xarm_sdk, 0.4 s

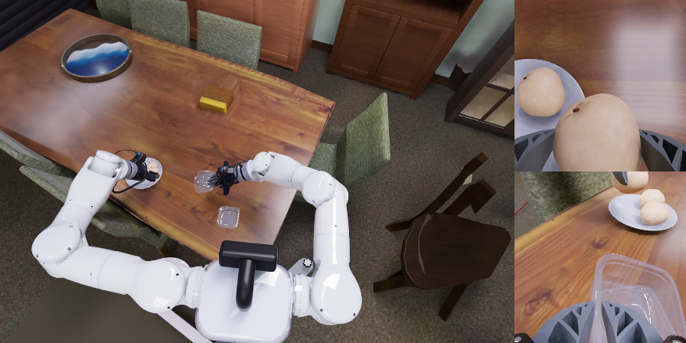R 464 216 119, -6 85 -52, 99 12 9, 3. L 486 473 127, 46 -17 -87, -35 -94 0, 53. Camera -101 -21 1208, 51 3 -86, 8 -100 1
right.set_servo_cartesian([463.8, 215.7, 119.1, 170.5, -58.0, 105.0])
right.set_gripper_position(33)
left.set_servo_cartesian([486.3, 473.1, 127.2, 179.9, -29.4, -20.6])
left.set_gripper_position(545)

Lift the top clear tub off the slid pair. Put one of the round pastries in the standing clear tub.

right.set_servo_cartesian([472.5, 174.3, 148.3, 234.7, -60.7, 39.8])
right.set_gripper_position(0)
left.set_servo_cartesian([465.5, 351.6, 122.0, 180.3, -30.2, -27.1])
left.set_gripper_position(543)
